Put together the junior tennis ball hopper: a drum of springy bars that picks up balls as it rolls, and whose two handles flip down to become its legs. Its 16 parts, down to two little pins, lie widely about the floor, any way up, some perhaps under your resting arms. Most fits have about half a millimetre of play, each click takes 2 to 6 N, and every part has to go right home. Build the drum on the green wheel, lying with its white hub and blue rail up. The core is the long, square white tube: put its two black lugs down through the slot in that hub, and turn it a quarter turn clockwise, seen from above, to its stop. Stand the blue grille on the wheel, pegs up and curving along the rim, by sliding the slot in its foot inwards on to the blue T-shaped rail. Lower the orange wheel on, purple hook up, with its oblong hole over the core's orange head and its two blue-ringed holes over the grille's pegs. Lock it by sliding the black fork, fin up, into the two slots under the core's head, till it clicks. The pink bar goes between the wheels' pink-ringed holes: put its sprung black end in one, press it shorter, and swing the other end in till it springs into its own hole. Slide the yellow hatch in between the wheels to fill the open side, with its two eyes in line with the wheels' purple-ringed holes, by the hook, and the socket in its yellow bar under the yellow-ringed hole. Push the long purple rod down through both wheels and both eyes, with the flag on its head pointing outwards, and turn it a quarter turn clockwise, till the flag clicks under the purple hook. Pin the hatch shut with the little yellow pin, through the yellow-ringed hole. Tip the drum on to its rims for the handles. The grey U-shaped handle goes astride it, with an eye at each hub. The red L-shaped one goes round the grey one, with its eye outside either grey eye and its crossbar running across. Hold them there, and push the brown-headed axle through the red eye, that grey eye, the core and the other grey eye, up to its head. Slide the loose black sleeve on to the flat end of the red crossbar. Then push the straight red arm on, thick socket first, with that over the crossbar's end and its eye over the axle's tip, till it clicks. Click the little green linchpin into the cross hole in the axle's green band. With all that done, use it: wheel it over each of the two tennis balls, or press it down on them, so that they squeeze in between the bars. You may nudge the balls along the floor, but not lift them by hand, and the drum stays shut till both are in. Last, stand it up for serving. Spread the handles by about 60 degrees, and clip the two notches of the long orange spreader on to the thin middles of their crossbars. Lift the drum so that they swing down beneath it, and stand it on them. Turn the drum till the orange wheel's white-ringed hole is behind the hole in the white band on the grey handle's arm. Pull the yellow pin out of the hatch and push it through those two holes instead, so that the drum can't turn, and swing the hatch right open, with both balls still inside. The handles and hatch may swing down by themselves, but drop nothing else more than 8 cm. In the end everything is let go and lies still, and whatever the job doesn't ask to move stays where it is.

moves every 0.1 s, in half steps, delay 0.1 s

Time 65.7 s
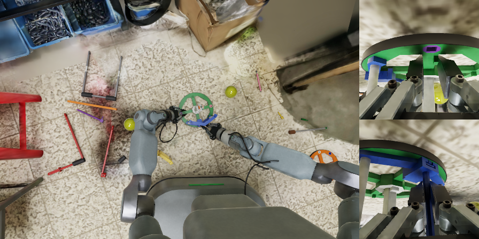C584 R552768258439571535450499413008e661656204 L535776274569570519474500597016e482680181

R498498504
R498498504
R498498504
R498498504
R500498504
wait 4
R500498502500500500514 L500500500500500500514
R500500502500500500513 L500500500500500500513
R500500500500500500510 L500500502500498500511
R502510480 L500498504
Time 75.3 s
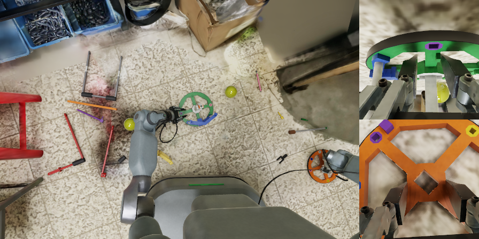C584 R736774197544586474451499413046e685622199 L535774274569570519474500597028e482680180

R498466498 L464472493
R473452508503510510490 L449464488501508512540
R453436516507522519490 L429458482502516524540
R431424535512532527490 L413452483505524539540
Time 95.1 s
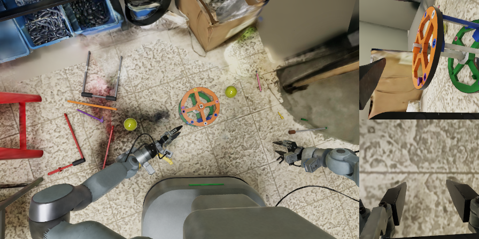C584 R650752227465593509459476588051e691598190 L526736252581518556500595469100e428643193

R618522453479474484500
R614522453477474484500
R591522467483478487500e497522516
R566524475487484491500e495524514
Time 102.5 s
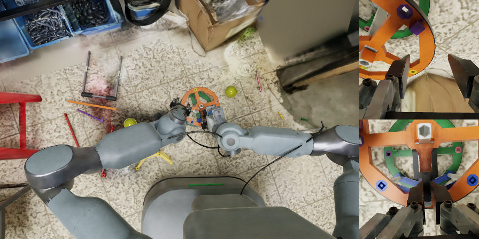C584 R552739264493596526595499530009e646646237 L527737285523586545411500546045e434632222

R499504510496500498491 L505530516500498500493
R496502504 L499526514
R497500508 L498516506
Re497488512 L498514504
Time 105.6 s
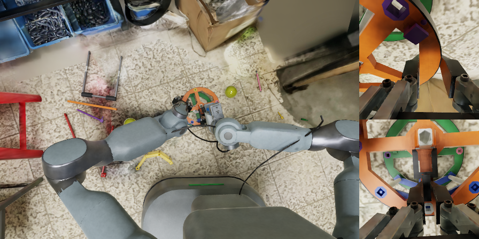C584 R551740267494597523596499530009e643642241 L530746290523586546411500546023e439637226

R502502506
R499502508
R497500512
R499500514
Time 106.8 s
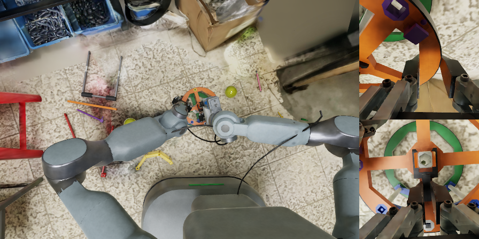C584 R550740273494597523595499530009e641641244 L530746290523586546411500546023e439637226

R497500516
R499500512
R499500510
R499500510
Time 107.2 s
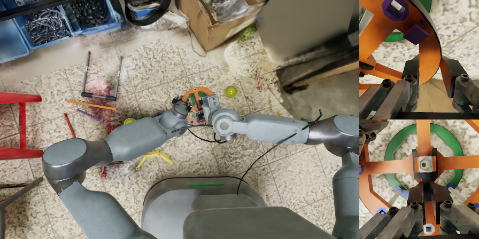C584 R549740274494597522595499530009e640640244 L529746290523586546411500546023e439637226

R499500510
R499500510
R499500510
R499500510
R499500510
R499500510
R499500510
R499500510
R499500510
R499500510
R502500504 L502500500500500500514
R502500500 L502500500500500500513
R502500500500502500514 L502500500500500500511
R502500498500500500514 L499494510
R502500500500500500511 L497494510
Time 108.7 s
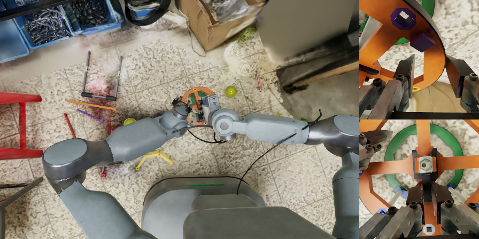C584 R549740274494597523595499530015e640640244 L530747289523586545411500546034e439637226

L497496508
L497496508
L497496508
L498498506
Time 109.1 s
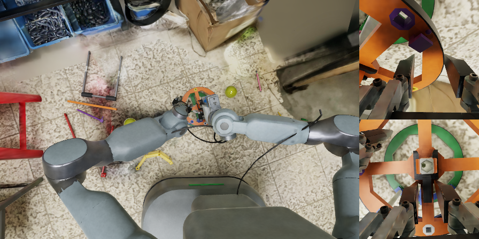C584 R549740274494597523596499530021e640640244 L530746290523586545411500546034e439637226

hold
hold
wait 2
R500484496
R501470492
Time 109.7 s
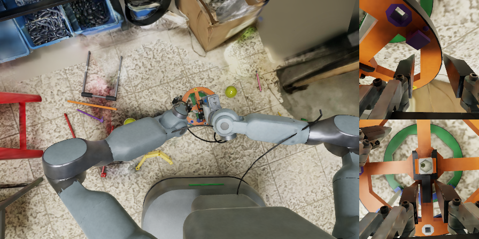C584 R550740274494597523596499530021e640640244 L530746290523586545411500546034e439637226

R498458494
R500454494
R524454500510496501528
R548456506518494499528
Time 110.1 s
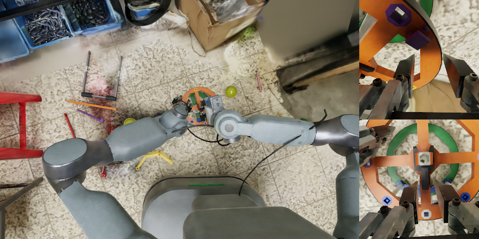C584 R551732272494597524595498530026e644637244 L530746290523586545411500546034e439637226

R585464511528490498519
R607466517538486499505
R621472512540486497500
R614472507538484497500
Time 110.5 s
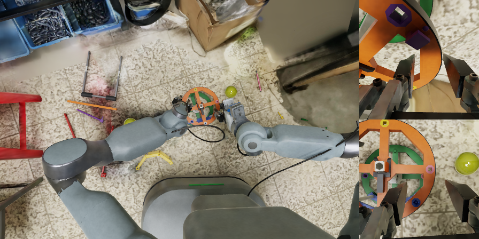C584 R570724278493588547593489535049e661630234 L530746290523586545411500546034e439637226

R612476507539480493500
R611478513539478489500e581456396
R603486512537472485500e564460401
R599488516538470481500
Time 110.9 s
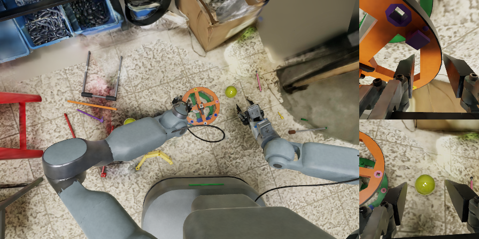C584 R593717283487569571585470544049e679619216 L530746290523586545411500546034e439637226

R595492520538470479500
R591496521538470477500
R584500523530468470500
R580504523525466466500
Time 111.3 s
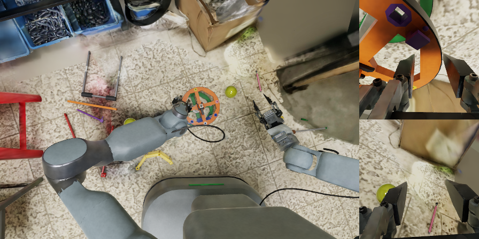C584 R610713287476549584566445551049e686611203 L530746290523586545411500546034e439637226

R574498530527466466500e511480469
R574502530525466464500e508488475
R570506528523466462500
R568504530521466460500
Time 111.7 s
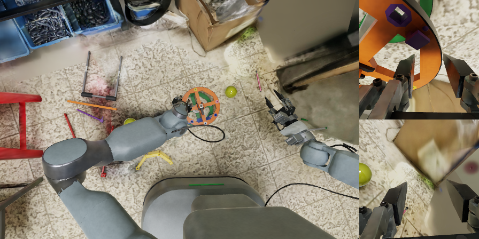C584 R622713292464540584534421552049e689607198 L530746290523586545411500546034e439637226

R564506529517468457500
R562506529516470455500
R556508529516468455500
R554508528516468455500
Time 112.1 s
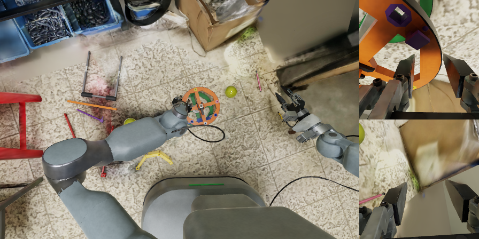C584 R633714297455542579494410544049e689605197 L530746290523586545411500546034e439637226

R550514528512472453500
R542518527512474453500
R532522529512472453500
R530530526510474451500e497512510
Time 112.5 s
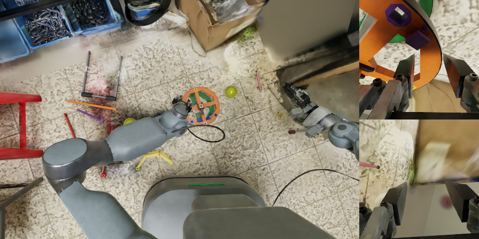C584 R642718301454551573455416530049e689604199 L530746290523586545411500546034e439637226

R526534528510474451500e495514514
R520538526510476453500
R510550525510476453500
R502562524508476452500
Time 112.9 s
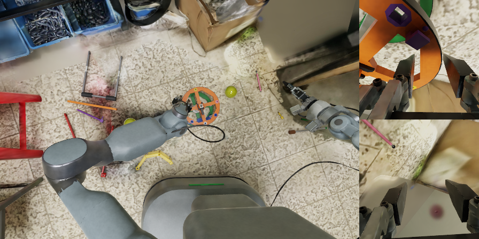C584 R647726306462561569423438512049e687607203 L530746290523586545411500546034e439637226

R490584521508476452500
R482596523510476451500
R477612516508476448500
R477616516508476448500e443580562
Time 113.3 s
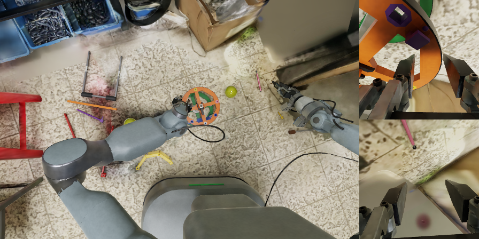C584 R645743312474568568405470493049e681615215 L530746290523586545411500546034e439637226

R480604518508480456500e442578547
R486590521507486466500
R496558522504492480500
R501532518500498494500
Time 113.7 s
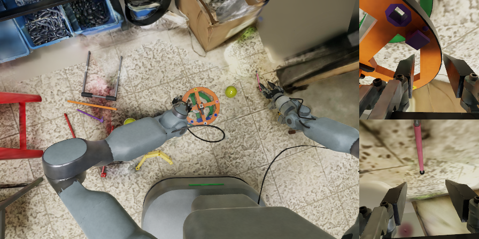C584 R639763315484571569402498479049e669629226 L530746290523586545411500546034e439637226

R509518519
R501516516
R497508510
hold
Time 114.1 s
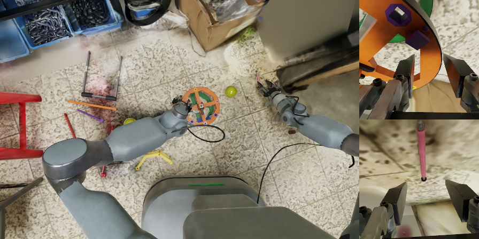C584 R640767318485571569402500479049e665633228 L530746290523586545411500546034e439637226

hold
hold
R497516516498500500471
R496526528498498500471
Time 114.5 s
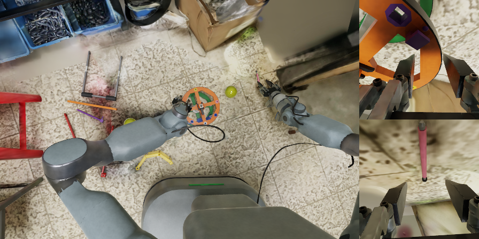C584 R640768319485571569402500479045e664634229 L530746290523586545411500546035e439637226

R496524530500498500480
R506520523500500498495
R507514515
R501512512
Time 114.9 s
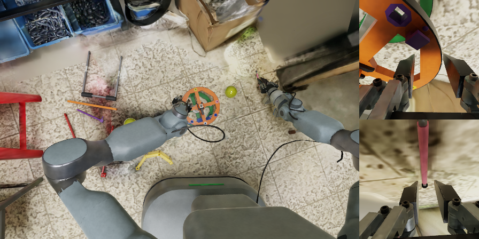C584 R639772324484571568402499478021e659639231 L530746290523586545411500546035e439637226

R499512512
R497512510
R499510510
R501510510
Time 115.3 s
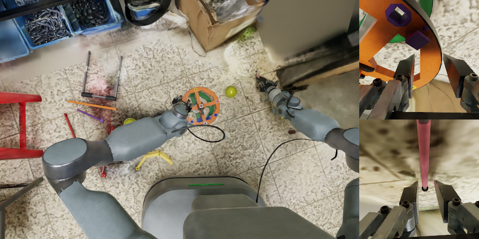C584 R639775326484571568402500478021e656642232 L530746290523586545411500546035e439637226

R499510510
R500506506500500500479
R500504504500500500479
R502502502500500500489
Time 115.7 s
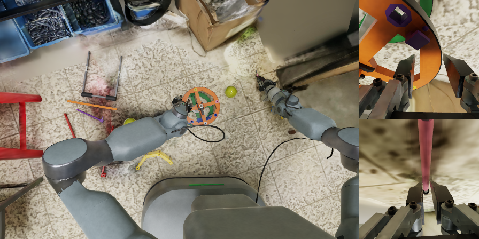C584 R638776328484571568402500478009e654643232 L530746290523586545411500546035e439637226

R498502500500500500494
R498502498500500500493
R498502498500500500493
R498490498 L497486492
R498476498 L493472485
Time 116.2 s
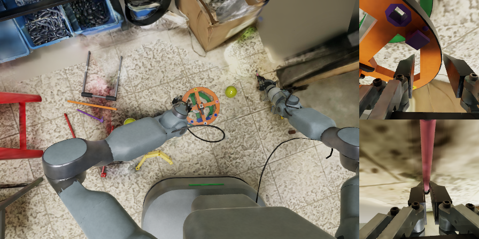C584 R638776328485571568402500478007e654643232 L529746290523586545411500546035e439637225

R500466502 L495462482
R500462504 L497458482
R484452495493508509493 L502448474493492489540
R473442486484518519493 L507438468488482479540
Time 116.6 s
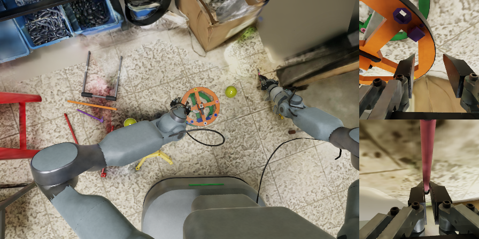C584 R639769326485573567402497481007e660636231 L527738285524587543410503543046e434633221

R453432480480528528493 L516434471484474471540
R438428475475534534493 L523440468479468464536
R432438472473532536493 L525456466477466462524
R436446477475532536493 L521470466479466462512
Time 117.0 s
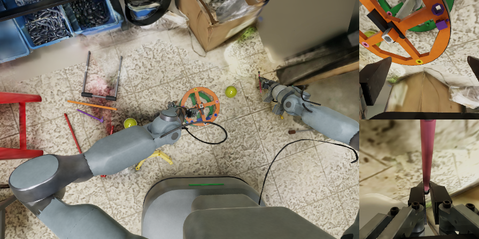C584 R631758321484580557403477505008e668627229 L530727279534586538406527522093e428629215

R444460475473534534493 L521484464477466462500
R446468474473534534493 L519492463475466462500
R448474476473534534493e510506481 L519498465477464462500
R452480474473536534493e508512481 L517502463477464462500e488510453
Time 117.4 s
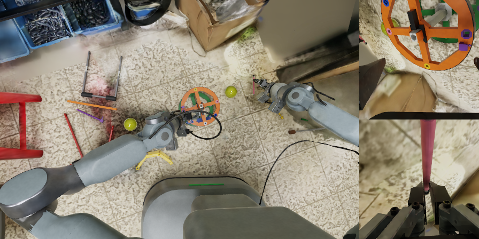C584 R619751315476586545417458536008e672624227 L534724272548580535416554491100e424628207

R452488472473536534493 L519510459475466462500e492514455
R452492470471536534493 L517516463475464464500
R452496472471536534493 L515530465477464466500
R454498472473536534493 L515542465477466464500
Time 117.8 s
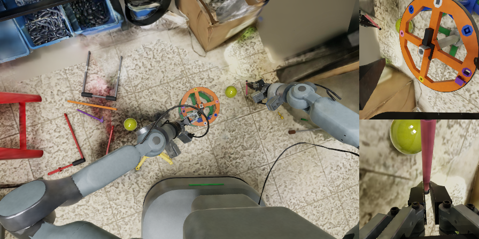C584 R607749308462587533448451570008e672627223 L539726265561570537445572457100e423632198

R454500470471536532493 L515568461475466464500
R454502470471536532493 L513586463475464464500
R454504474473536534493 L506560474484480481500
R456510470471536532493 L497526488494496498500
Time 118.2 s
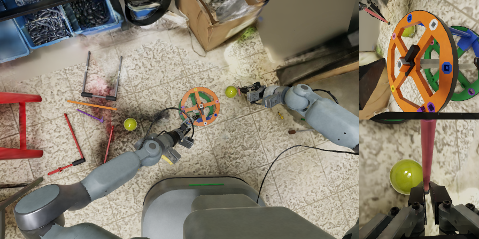C584 R596748301448581527482459589007e671631221 L542739258568561541473573437100e425638194

R458514469471536532493
R454516470471536534493e488544473 L504498500
R456524468471536532493e484548471 L504498500
R456526470471536532493 L504498500
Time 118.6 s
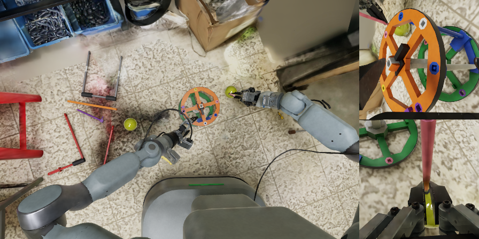C584 R588751296437573525512477597007e670638217 L541739258568561541473573437100e426639193

R456534470471536534493 L504498500
R456540470471536534493
R460544469474530526493
R464540475478524520493
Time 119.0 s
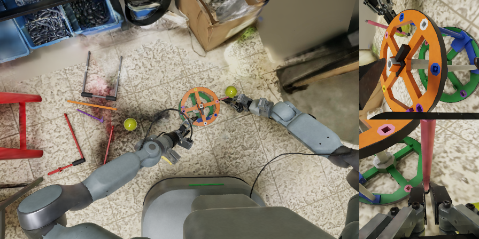C584 R577757290427562529539503592007e665647212 L542739258568561541473573437100e426639193

R473526486489514511493
R481518490
R486512499
R486510499
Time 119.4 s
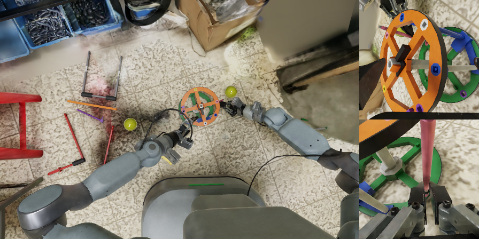C584 R571762287425559531546513588007e661653210 L542739258568561541473573437100e426639193

R494506498
hold
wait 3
R502506500500500496493
R502510498500500494493
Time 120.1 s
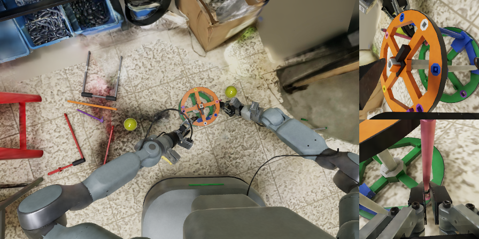C584 R570763286426559531547513588007e660654211 L542739258568561541473573437100e426639193

R498504498
hold
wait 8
R500506500
R498512500
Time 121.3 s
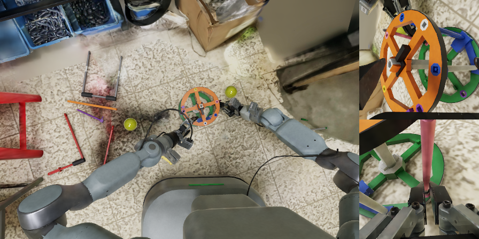C584 R570764286427561531547512588007e660654211 L542739258568561541473573437100e426639193

R498514498
R498516498
R498516498
R498518498
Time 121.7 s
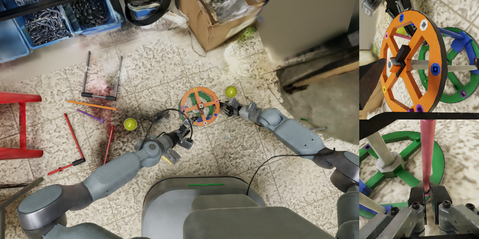C584 R569766286427560531547511588007e658655211 L542739258568561541473573437100e426639193

R500514496
R502508496
R502504496500500494493
R500504496503500490493
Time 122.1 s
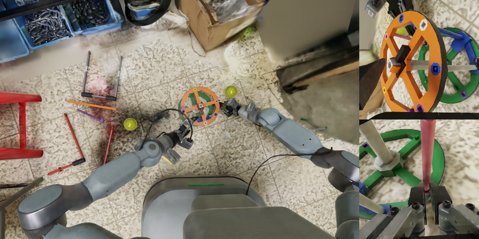C584 R569768286427561531547511588007e657656212 L542739258568561541473573437100e426639193

R498502494503500490493
R498502496503500488493
R500502496505498488493
R498500496505498488493
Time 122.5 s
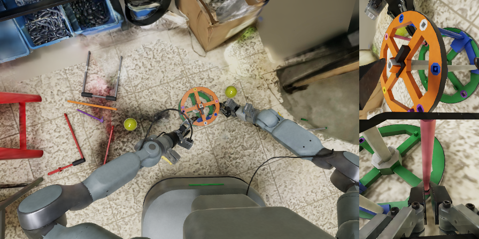C584 R569768286432565533547504588007e658655211 L542739258568561541473573437100e426639193

R498500496503500488493
R498500496503500490493
R500500496502500494493
hold
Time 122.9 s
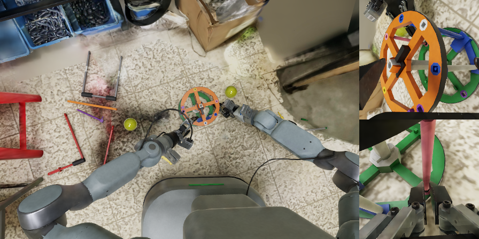C584 R568768286436568535548500588007e659654211 L542739258568561541473573437100e426639193

R502498496
R502494496
R502492496
R502492498
